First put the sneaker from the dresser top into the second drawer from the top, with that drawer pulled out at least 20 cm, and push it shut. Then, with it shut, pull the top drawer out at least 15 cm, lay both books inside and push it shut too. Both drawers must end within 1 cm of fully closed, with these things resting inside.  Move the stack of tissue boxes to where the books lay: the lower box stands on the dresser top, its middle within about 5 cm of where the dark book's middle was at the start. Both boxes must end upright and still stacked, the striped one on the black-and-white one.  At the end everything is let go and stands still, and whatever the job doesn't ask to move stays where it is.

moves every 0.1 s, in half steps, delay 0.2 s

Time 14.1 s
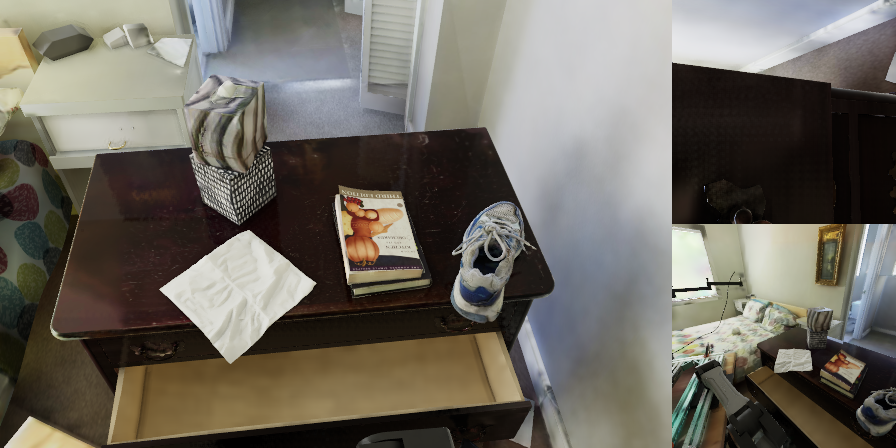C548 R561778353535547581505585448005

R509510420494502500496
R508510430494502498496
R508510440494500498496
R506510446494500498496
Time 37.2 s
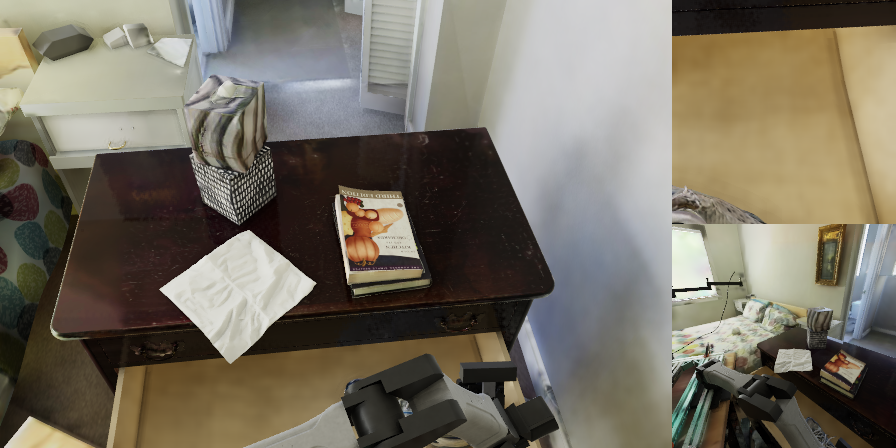C548 R560765369500561579600498502031

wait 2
R500500500499498496530
R499496498499498496530
R499476487499498496528
R496458474498500499508
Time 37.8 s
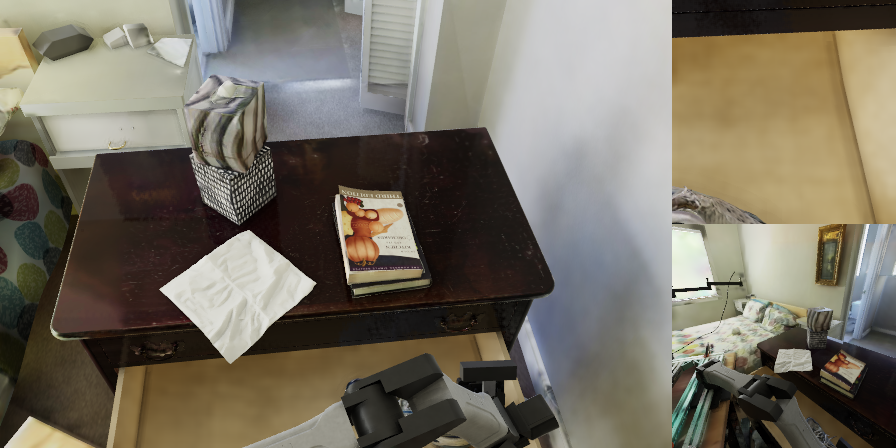C548 R561765370500561580600496503052

R492432450497504503500
R504394439499506504500
R511372418502518509500
R508372399506528518500
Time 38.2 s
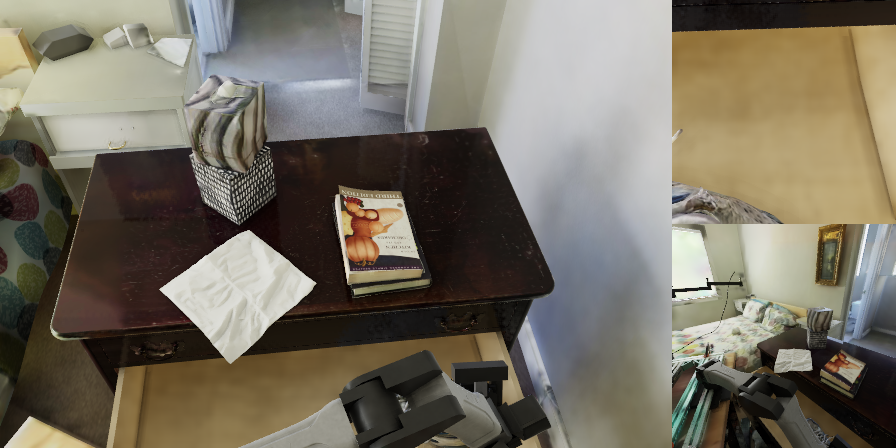C548 R557761367499561579600499503060

R494392391507534527500
R478416395507538535500
R472438420506530533500
R466442427507532535500
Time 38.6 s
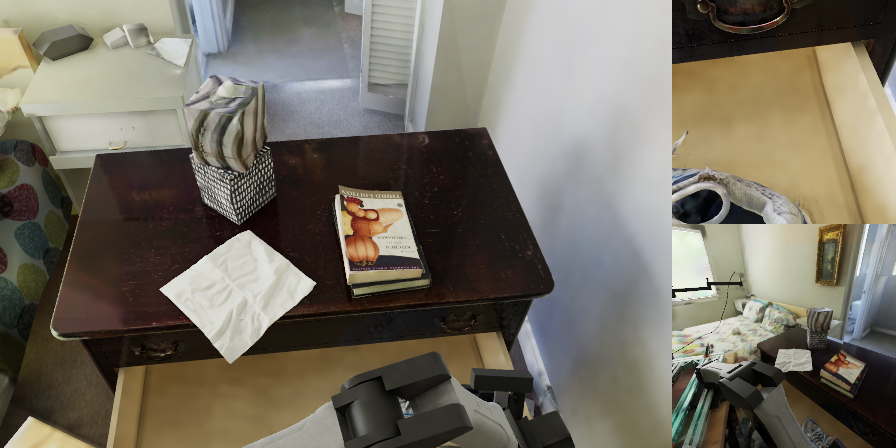C548 R559748352507560580599506487060

R467436423507534535500
R472438441507528529500
R478442436509532527500
R473448429508536531500
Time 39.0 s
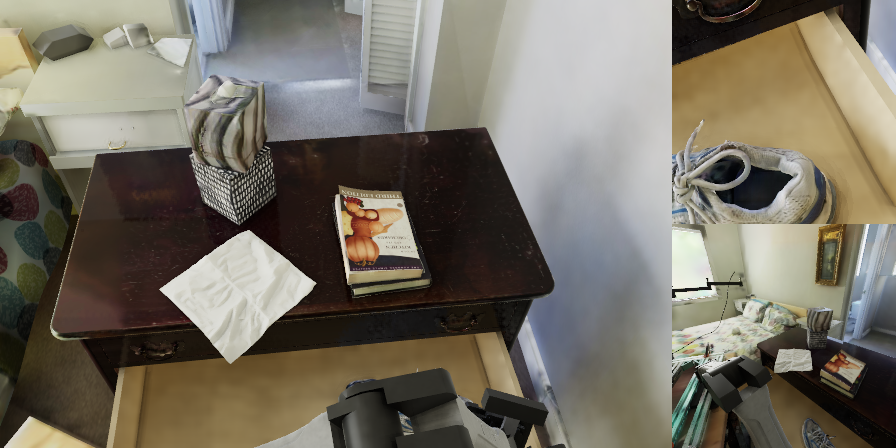C548 R555745344510560580594519473060

R462460424511540536500
R465466422511544536500
R468470425511546536500
R470472432510544534500
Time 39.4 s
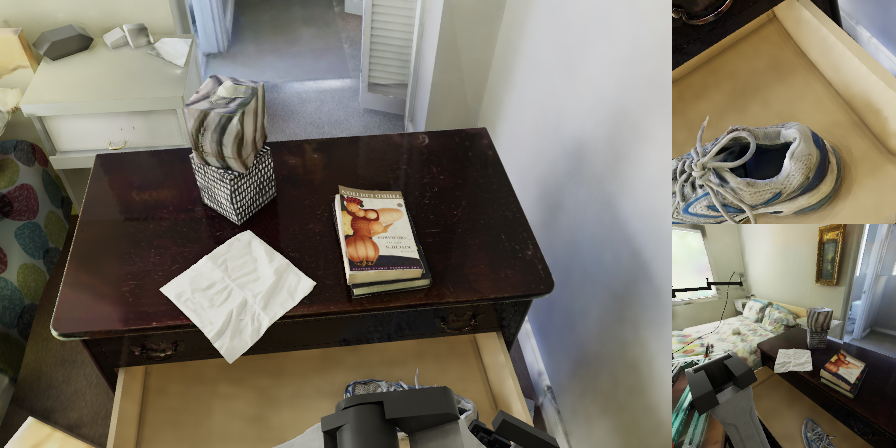C548 R549744334515560579583536457060

R479480441510544532500
R484486444510546532500
R491502450510546532500
R493516455510546534500
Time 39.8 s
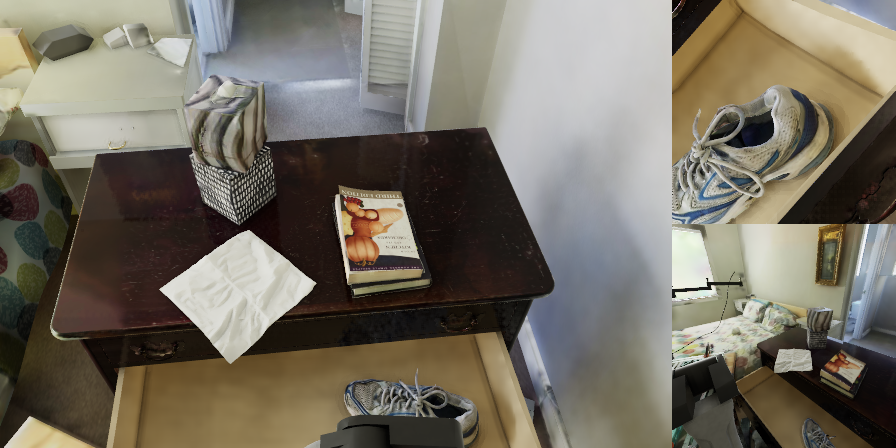C548 R546746327520560577567549445060

R497542466507546535500
R491572473508548539500
R485594477509550546500
R494598476507550545500
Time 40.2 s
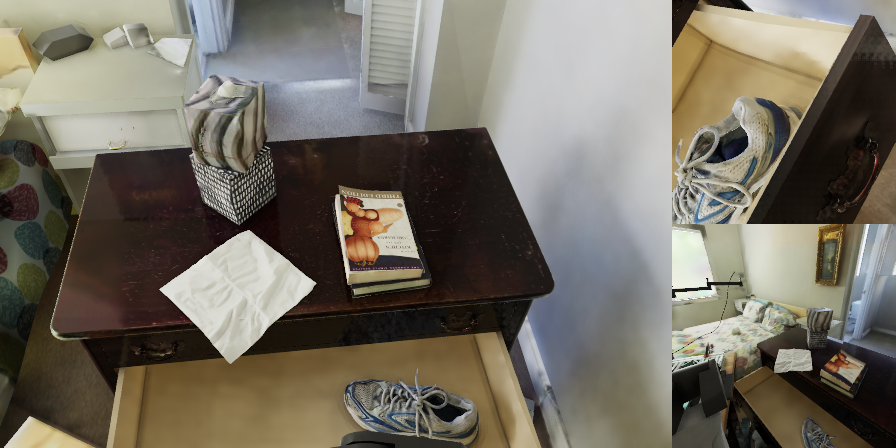C548 R548749323528559576549559436060

R512588472504552540500
R525580469501552535500
R525550469500540525500
R518524472498528516500
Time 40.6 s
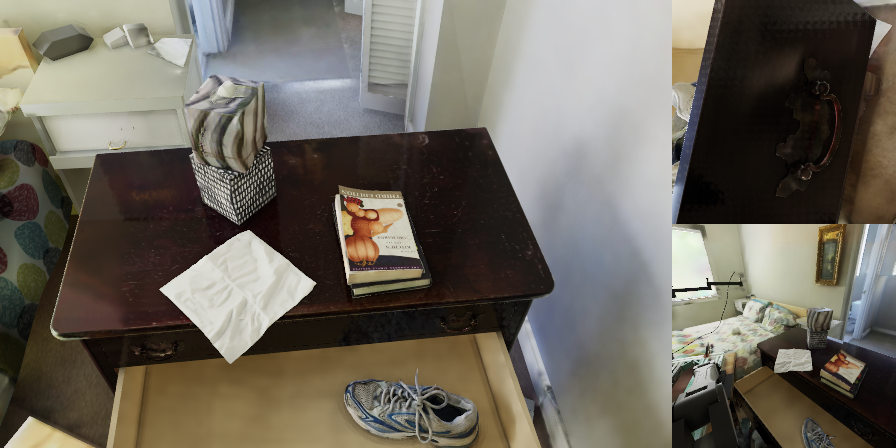C548 R546767324531563572519570431060

R508502486497520512500
R504492499496514507500
R499492512496512507500
R492488521496510507500
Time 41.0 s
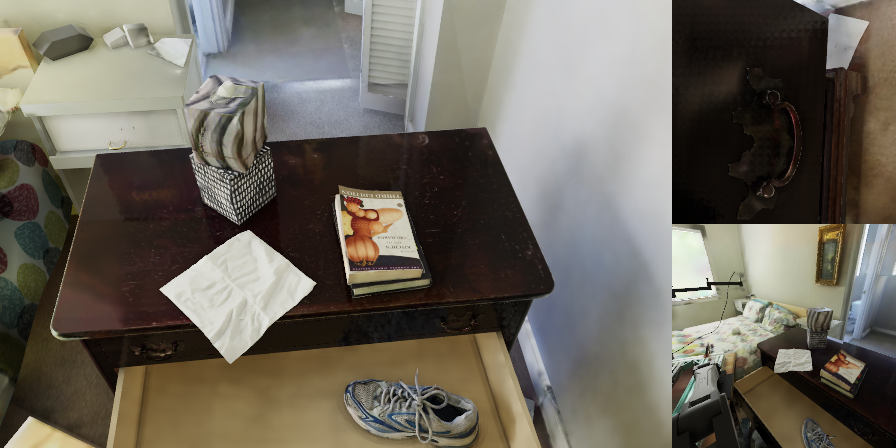C548 R548768323534563570512571430060

R488486528496508507500
R495480528497508505500
R502474525497508503500
R501470535497506503500
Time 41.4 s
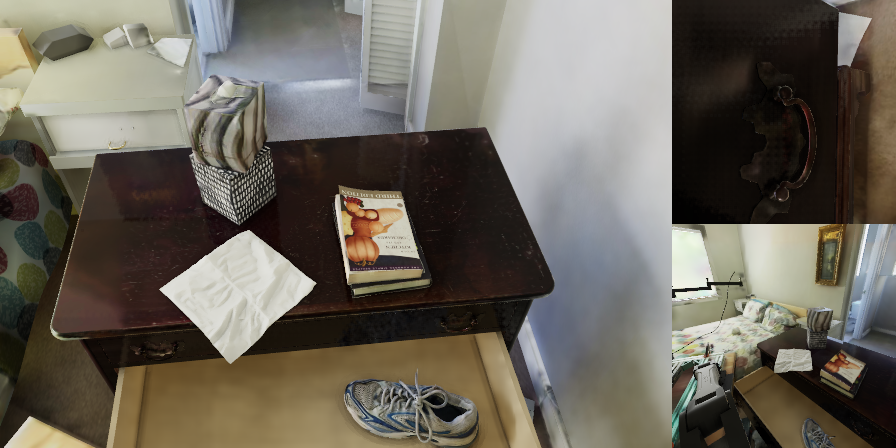C548 R546769328534564569510571430059

R499470558499504502500
R498470578502504501500
R497470596506502500500
R497470607510502501500
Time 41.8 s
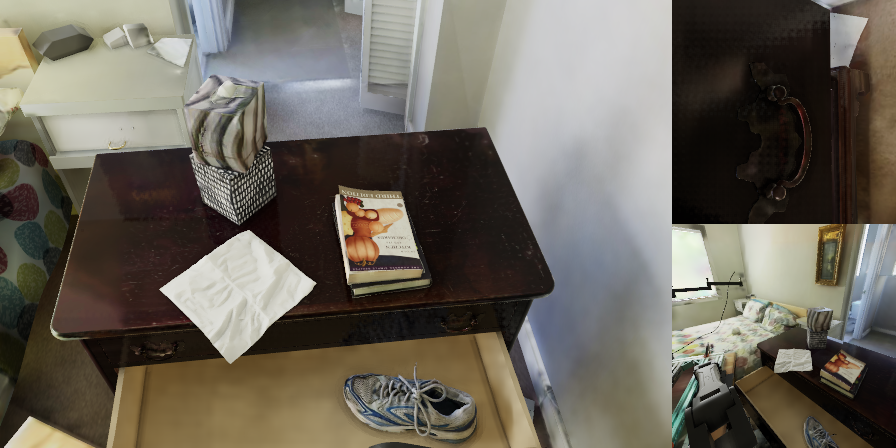C548 R545769333535565568507570429059

R496470600512502501500
R497472598515504500500
R497472596518506501500
R496478586518508503500
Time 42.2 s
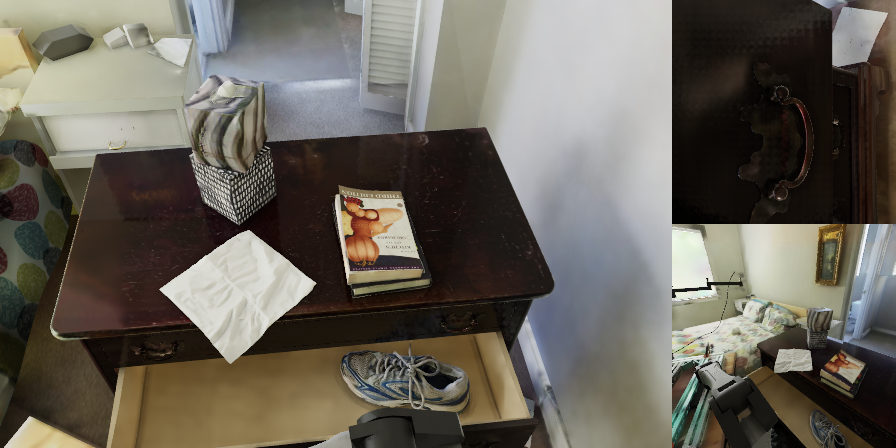C548 R544768349534564569509571430058

R493480587518508503500
R495480590518508503500
R495480588516506502500
R495480596516504502500
